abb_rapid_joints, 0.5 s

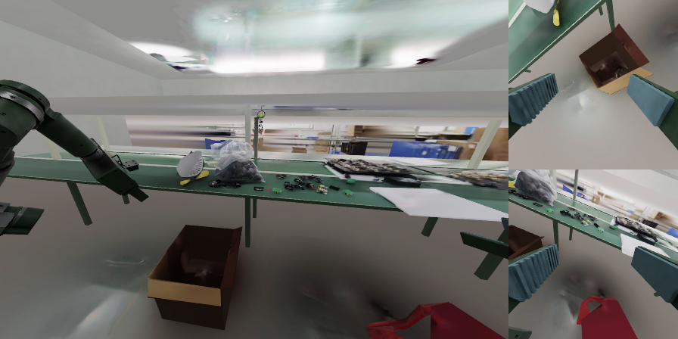R joints 147 14 -63 -139 111 87 36, 342 -466 155, 94 3 -35, 13 -95 27, 86. L joints -17 55 -41 -112 -87 124 -33, 535 372 148, 57 1 -82, -51 -78 -36, 86. Torso joints 310. Base. Camera 124 1 351, 95 -1 -31, -1 -100 1
T_ROB_R: MoveAbsJ [147.0,14.4,-63.0,-138.8,110.6,86.9,36.1], vmax, fine, tool0;
T_ROB_R: g_MoveTo 85.8;
T_ROB_L: MoveAbsJ [-17.3,55.2,-40.5,-112.1,-87.0,123.9,-32.8], vmax, fine, tool0;
T_ROB_L: g_MoveTo 86.0;
Set_torso [310.0];
Set_base [0.0,0.0,0.0];

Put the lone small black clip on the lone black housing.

Set_base [25.6,-3.1,1.7];
